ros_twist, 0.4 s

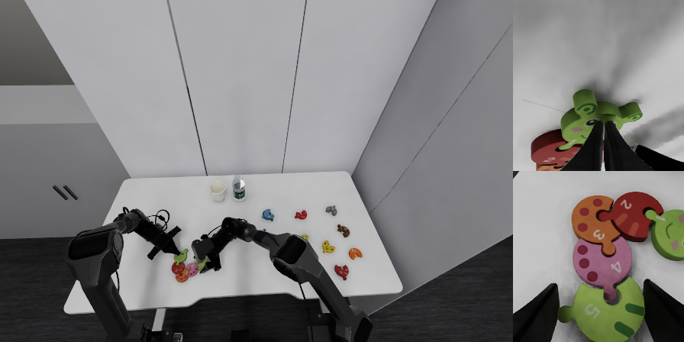R 253 172 29, -28 61 -74, 89 45 3, 59. L 303 269 27, -19 -51 -84, 67 -69 27, 0. Camera -81 -15 880, 69 -4 -72, -5 -100 1

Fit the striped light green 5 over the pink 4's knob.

right_twist: {linear: {x: 0.000, y: 0.001, z: -0.001}, angular: {x: 0.00, y: 0.00, z: 0.00}}
right_gripper: {position: 0.049}
left_twist: {linear: {x: 0.000, y: 0.000, z: 0.000}, angular: {x: 0.00, y: 0.00, z: 0.00}}
left_gripper: {position: 0.000}
